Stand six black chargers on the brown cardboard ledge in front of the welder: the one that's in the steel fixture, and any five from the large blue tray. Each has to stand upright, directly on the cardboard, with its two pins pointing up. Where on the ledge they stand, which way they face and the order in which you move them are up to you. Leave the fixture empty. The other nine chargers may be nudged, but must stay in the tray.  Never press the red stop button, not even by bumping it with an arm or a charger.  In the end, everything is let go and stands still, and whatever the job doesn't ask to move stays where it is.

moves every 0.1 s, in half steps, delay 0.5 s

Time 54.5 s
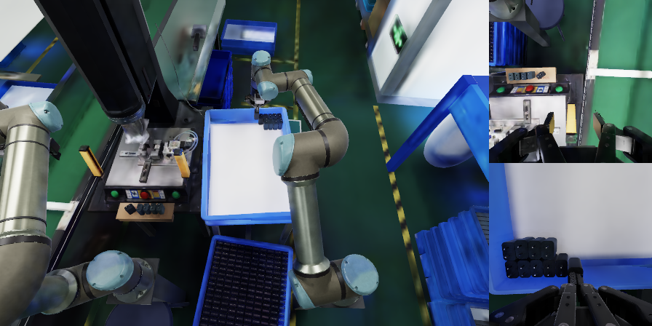C557 R522741488499600509400499498003 L338687376500600508400500501059

R500494502
R500494500
R500496500
hold
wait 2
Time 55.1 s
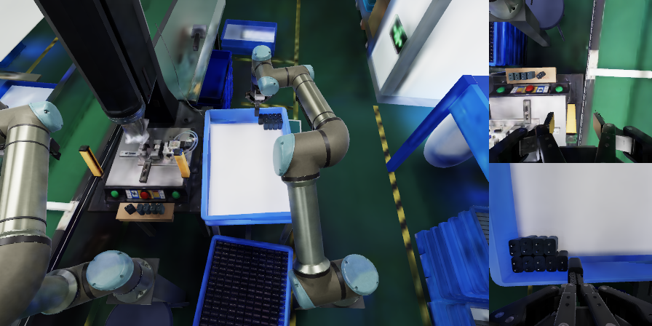C557 R522738489498600509400499498003 L338687376500600508400500501059

R491490481
R481478464
R462454426
R447438404
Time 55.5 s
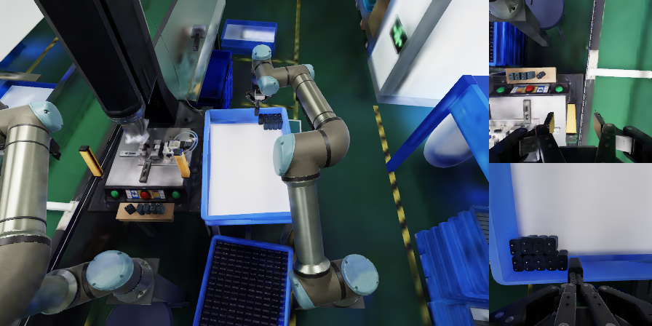C557 R522737489498600510400499498003 L338687376500600508400500501059

R435434375
R430438368
R427454358
R427464358
R427478356502502500497
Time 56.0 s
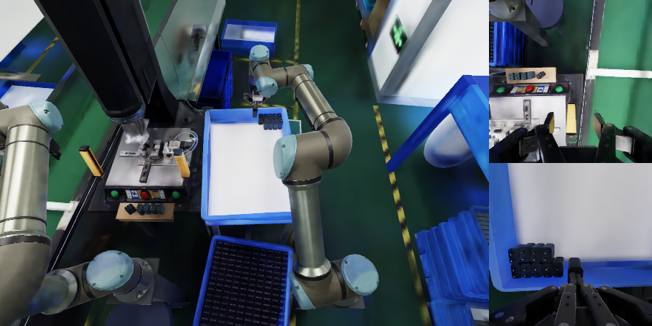C557 R517731478498600509400499498003 L338687376500600508400500501059

R426486354
R424492355
R424494355
R424494355502502498497
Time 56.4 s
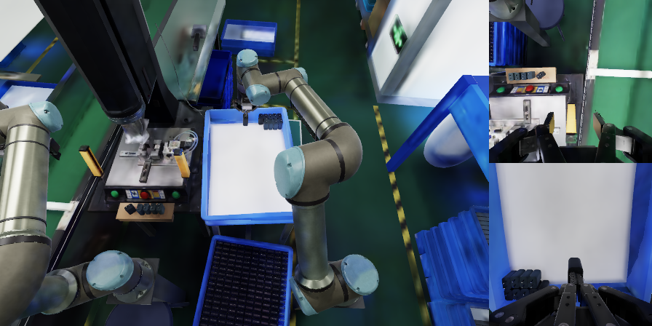C557 R504722453498600509400499498003 L338687376500600508400500501059

R426494354
R426494352
R426494352
R420498355502502500497
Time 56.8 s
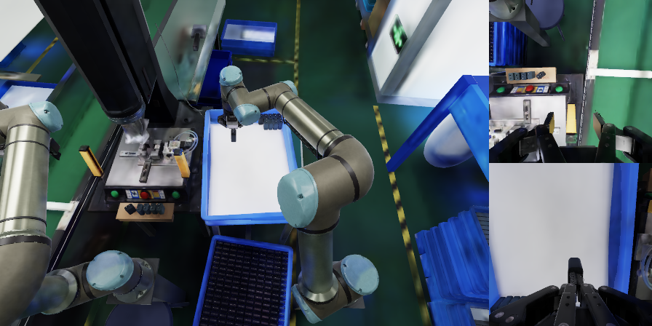C557 R490720427498599510400499499003 L338687376500600508400500501059

R417502360
R403520374
R392534387
R376558417
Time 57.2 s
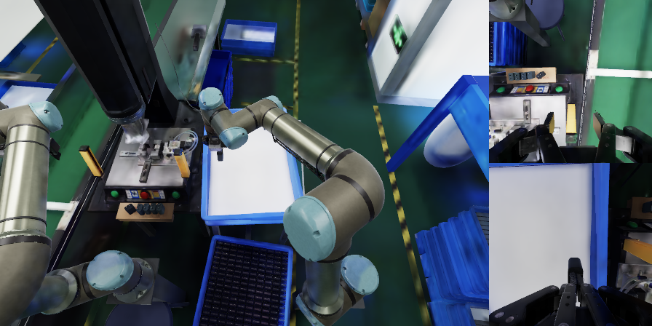C557 R477719400499599511400500499003 L338687376500600508400500501059

R369570439
R365586469
R366592481
R376606496
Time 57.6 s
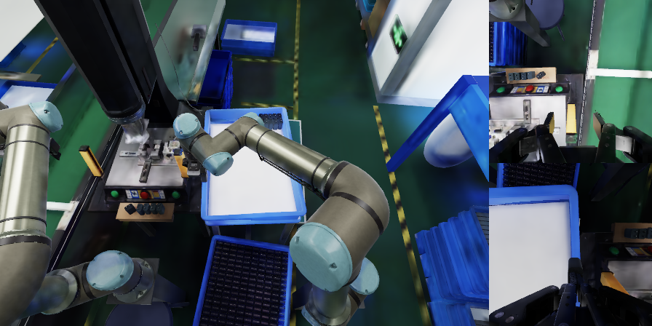C557 R460721377500599512400500500003 L338687376500600508400500501059

R386614495
R417620499
R439616498
R467612498
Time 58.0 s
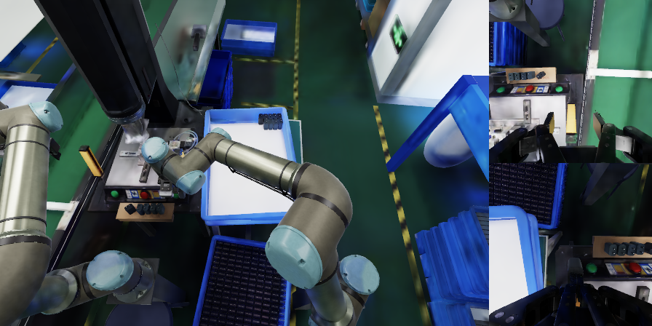C557 R436735369500599512400500500003 L338687376500600508400500501059

R477608497
R492580497
R497558496
R502534498
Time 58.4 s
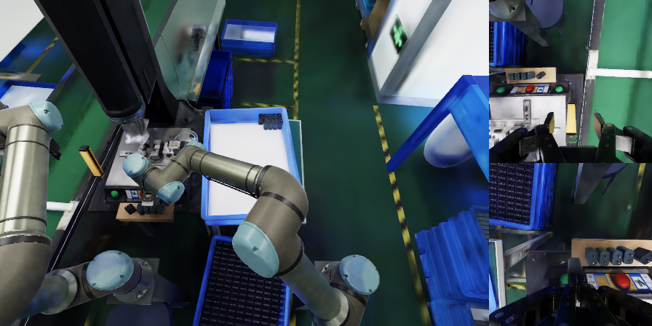C557 R420756369500599512400500500003 L338687376500600508400500501059

R502530498
R502518498
R500510498
R500504498
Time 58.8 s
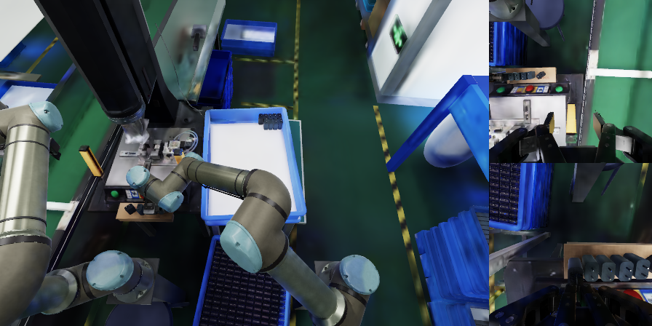C557 R417770369499599512400499500003 L338687376500600508400500501059

R500504498
hold
hold
R500502498502502500514
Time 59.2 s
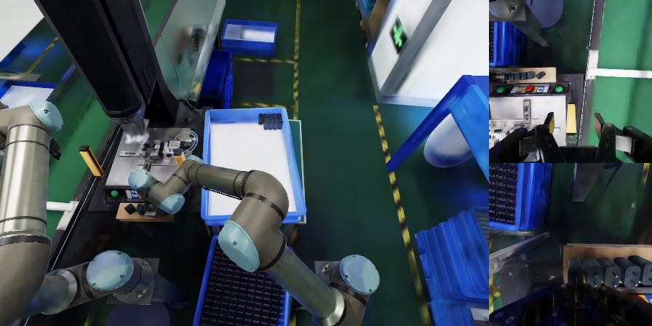C557 R417774369499599512400499500003 L338687376500600508400500501059

R500498500502502500510
R500496500500500500510
R500496500
R500472500
R500448502
R512404498500500500519
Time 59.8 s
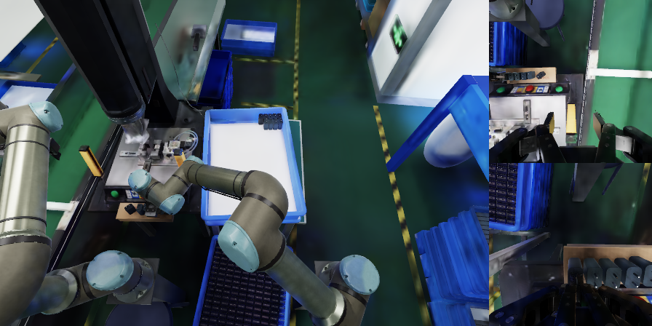C557 R417774369500599513400500501013 L338687376500600508400500501059

R520380497500500500519
R547370488500500500538
R564384483500500500527
R562412482500500500528
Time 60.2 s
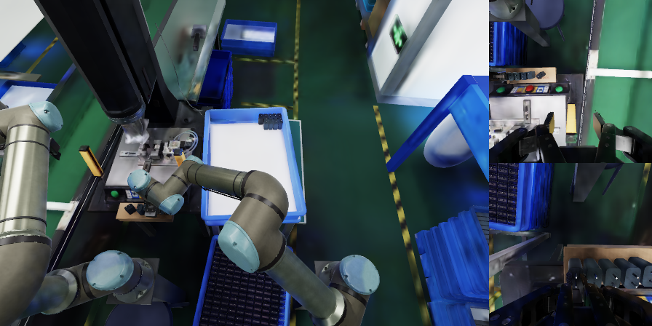C557 R417771368500599512400500501013 L338687376500600508400500501059

R543434488500500502518
R522468495500500500508
R510484499
hold
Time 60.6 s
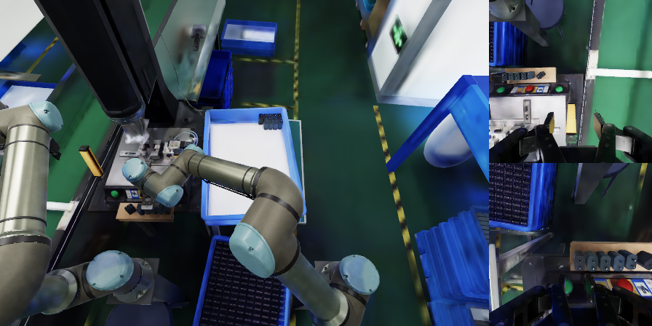C557 R424750366500599512400500501042 L338687376500600508400500501059

hold
hold
hold
hold
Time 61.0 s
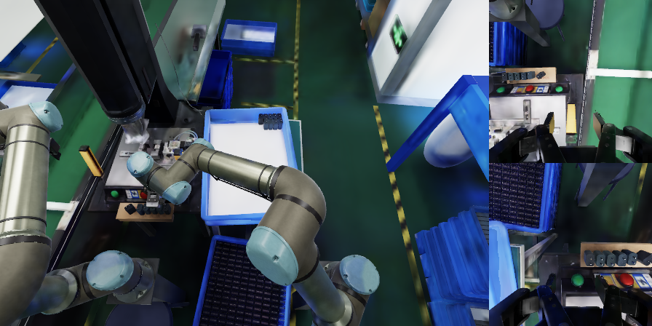C557 R429742365500599512400500501060 L338687376500600508400500501059

hold
hold
hold
hold
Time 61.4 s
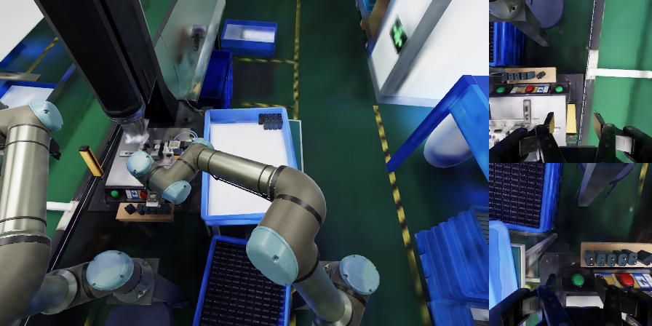C557 R429742365500599512400500501060 L338687376500600508400500501059

hold
hold
hold
hold
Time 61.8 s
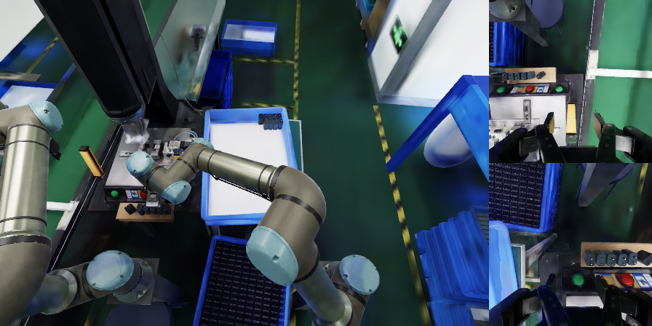C557 R429742365500599512400500500060 L338687376500600508400500501059

done
